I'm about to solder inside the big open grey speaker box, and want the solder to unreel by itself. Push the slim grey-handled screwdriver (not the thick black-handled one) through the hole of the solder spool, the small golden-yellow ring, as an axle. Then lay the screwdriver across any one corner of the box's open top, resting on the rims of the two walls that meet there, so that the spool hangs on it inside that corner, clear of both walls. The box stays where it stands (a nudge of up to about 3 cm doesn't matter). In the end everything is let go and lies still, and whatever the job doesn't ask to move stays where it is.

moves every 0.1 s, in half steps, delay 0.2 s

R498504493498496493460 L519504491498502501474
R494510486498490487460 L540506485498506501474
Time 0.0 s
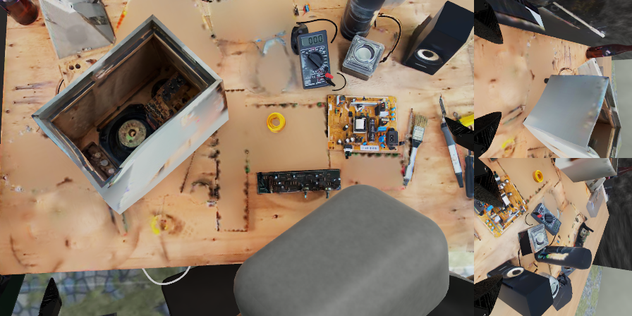C580 R600754322442556559570497571093e615700202 L401759242506559581600497494093e471703148

R490514478498486485460e538466490 L561510483496506501477e519460456
R489516474496488484464e541460487 L572514483496506501489e518450447
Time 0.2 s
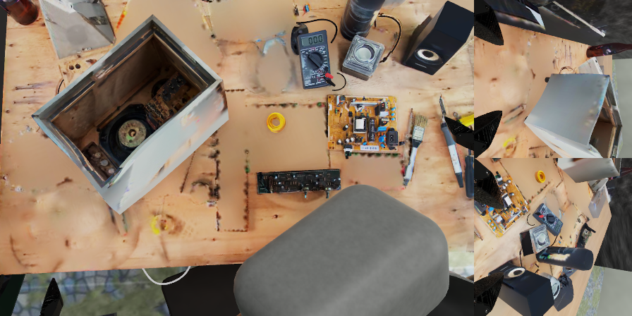C580 R600754321443558558568495573079e616700201 L403759241507559580600498493083e472702147

R490518470496490486478 L572514483496508501500
R488516471497490489487 L571512494496506499500
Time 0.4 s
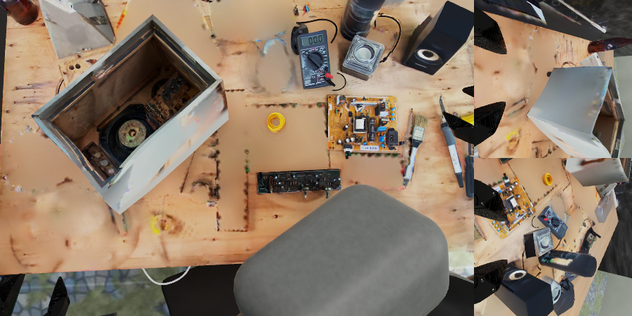C580 R599756319444563554564491576047e620696200 L411760239508560579600499491066e475697142

R488516471498490487495 L572510502496504499500e512460466
R487514473498490487500e529466492 L577510506498506499500e503452461
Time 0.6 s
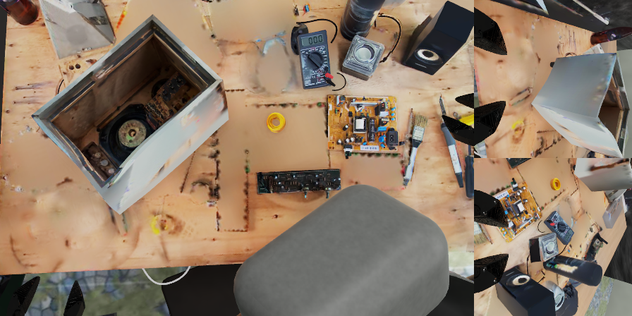C580 R598757316445565552562490578037e621694199 L416761238509561579599499490066e477694139

R491510481498492493500e530470496 L556510500496506499500
R492512477496492491500 L555508510496506499500
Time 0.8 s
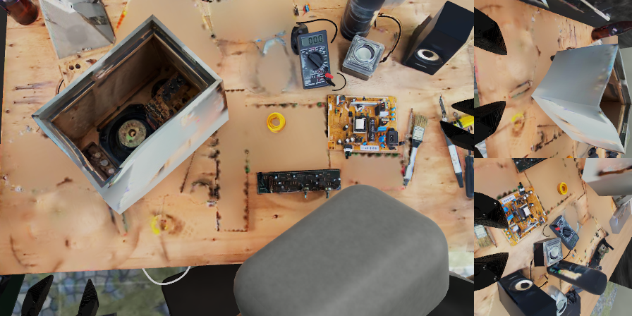C580 R597759314447568550558487580034e624691198 L424762239510562578599499488066e479690136

R491514474497492489500 L561508520498506501500e487472480
R486514471497490489500 L576508526498506499500e480468475
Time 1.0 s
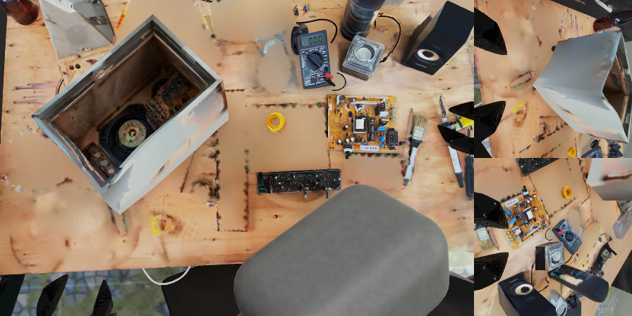C580 R597760312448570548556486582034e626689198 L428763239511563577599499487066e478688134

R491510481498492491500 L556508514496506499500
R491510481498492491500e517478499 L552506522
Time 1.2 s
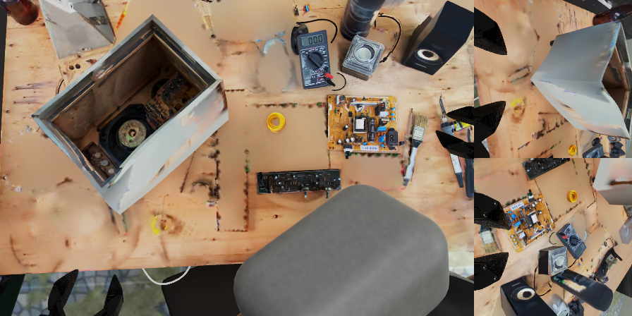C580 R596761310449572546553485583034e626688197 L433764241511563577599499486066e478686133

R490512476497492489500e520474497 L556508531498504501500e469488491
R487516467496490486500 L572506540498506499500e457490491
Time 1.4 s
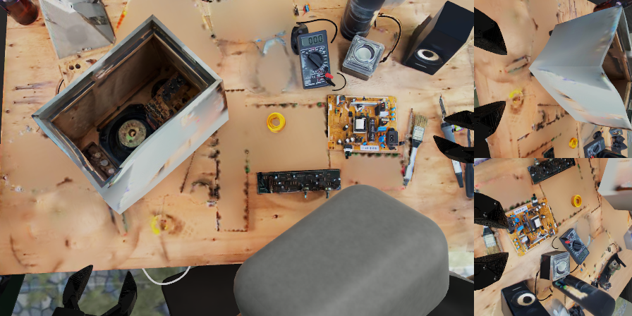C580 R595762308450574545550483585034e628686197 L439765243512565575599499484066e476684131

R490508478498492493500 L553504524498508499500
R490508478498492493500 L550506527498506499500
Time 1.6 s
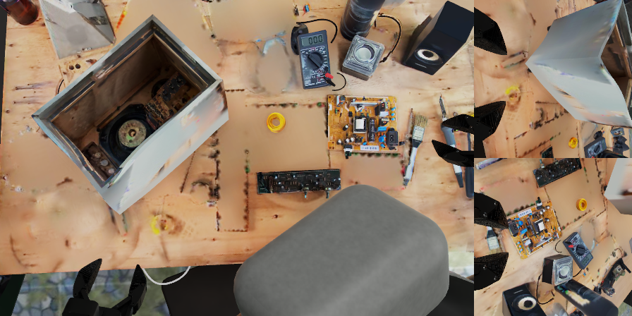C580 R594763306452577543547482586034e629684196 L443765246512565575599500484066e474684131

R491512474497492489500 L549508537498506501500e470516510
R488514471498490487500 L564504550500506500500e464522517
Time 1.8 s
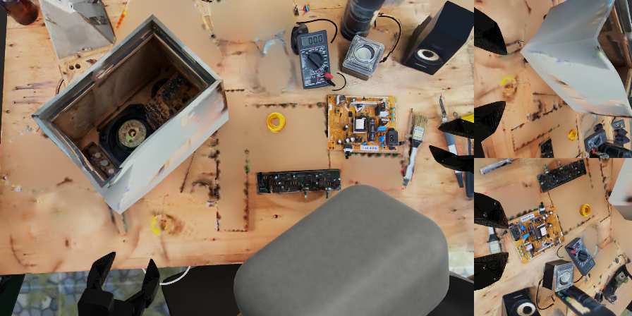C580 R593764303453578541545481587034e629683196 L448766249514566574598499482066e471684131

R491510481498494491500 L545502532
R491510481498494493500 L546502534498506499500
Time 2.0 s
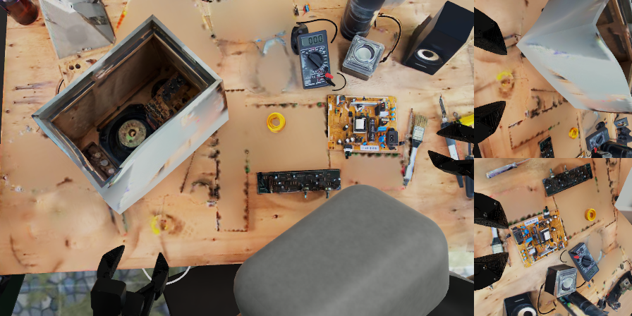C580 R593765301455581539541480589034e630682195 L453767253514567573598500481066e469685132

R488512476497492489500 L548508543498506501500
R488514471498490487500 L560502557500506500500
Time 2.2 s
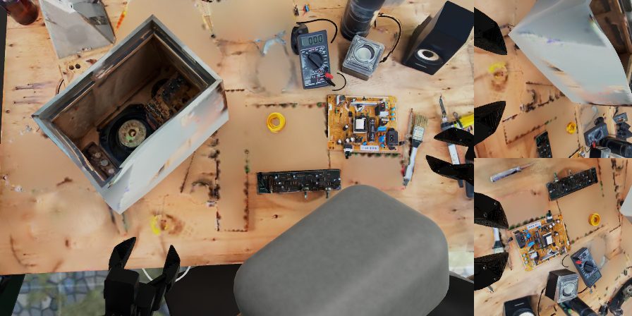C580 R592766299457582538539479590034e631681195 L458768255516567572598500479066e467687133

R487508480498492493500 L541502537
R492510479498492493500 L540502541500504500500e481530530
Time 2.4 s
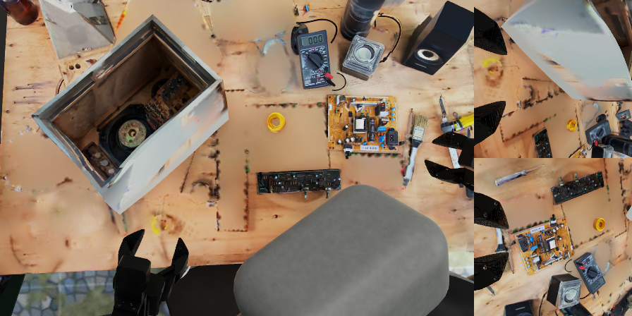C580 R591768297460584536535478591034e631680195 L462769260516568571597500478066e466691136

R491512474497490489500 L545510546498506501500e480540540
R486514469495490488500 L558506557498508499500
